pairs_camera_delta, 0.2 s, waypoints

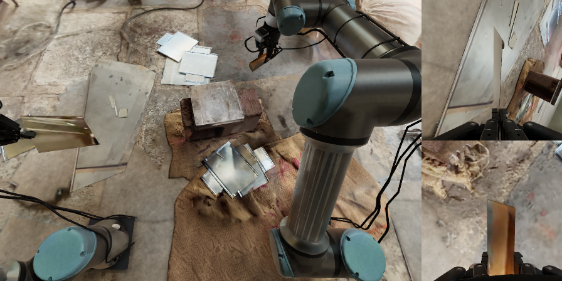R 241 -378 871, 1 38 93, -62 -72 30, 34. L -632 -18 670, 82 19 54, 51 -67 -54, 5. Camera 776, -1 -38 -93

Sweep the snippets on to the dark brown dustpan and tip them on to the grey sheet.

R: position x=+0 y=+0 z=+0 rotation rx=+0.0 ry=+0.1 rz=+0.0 grip=-34 | L: position x=+0 y=-4 z=+1 rotation rx=-0.1 ry=-0.1 rz=+0.6 grip=-5
